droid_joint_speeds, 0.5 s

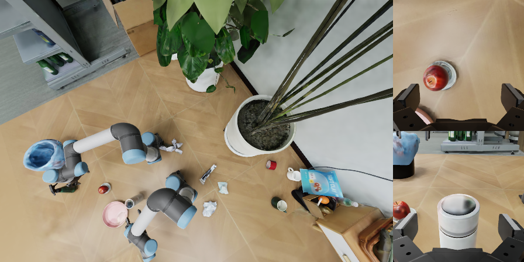R joints -339 -88 120 -72 -156 143, -343 -240 247, -4 97 -25, 100 5 0, 85. L joints -14 -91 103 -107 -85 48, -523 176 278, -11 -6 -99, 87 48 -12, 85. Camera 222 -190 1437, 12 19 -97, 85 -53 0

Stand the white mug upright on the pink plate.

[0.00, 0.00, 0.00, 0.00, 0.00, 0.00, 0.00, -0.20, 0.15, -0.48, 0.45, -0.11, -0.06, 0.00]
